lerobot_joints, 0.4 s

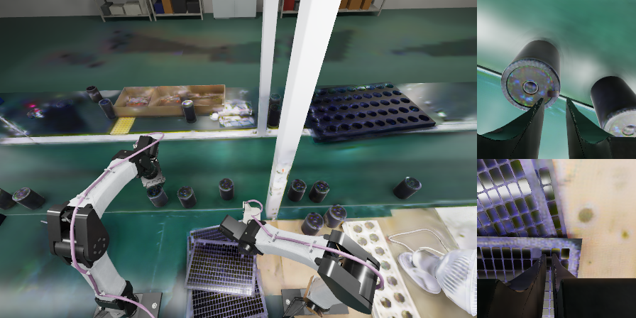R joints 56 89 50 -41 20 60, 172 -101 32, 37 -5 -93, -10 -100 2, 5. L joints -9 107 91 -54 -11 -29, 404 265 119, 37 14 -92, 38 -92 1, 21. Camera -56 -66 852, 62 0 -78, -2 -100 -1
{"right_j1.pos": 56.2, "right_j2.pos": 89.1, "right_j3.pos": 50.2, "right_j4.pos": -41.2, "right_j5.pos": 19.7, "right_j6.pos": 60.2, "right_grip.pos": 6, "left_j1.pos": -8.6, "left_j2.pos": 107.4, "left_j3.pos": 91.4, "left_j4.pos": -53.8, "left_j5.pos": -11.1, "left_j6.pos": -29.1, "left_grip.pos": 24}

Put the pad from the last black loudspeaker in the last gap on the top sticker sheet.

{"right_j1.pos": 55.6, "right_j2.pos": 88.0, "right_j3.pos": 52.8, "right_j4.pos": -41.4, "right_j5.pos": 19.6, "right_j6.pos": 61.6, "right_grip.pos": 2, "left_j1.pos": -8.4, "left_j2.pos": 106.2, "left_j3.pos": 91.1, "left_j4.pos": -53.0, "left_j5.pos": -11.0, "left_j6.pos": -28.6, "left_grip.pos": 25}
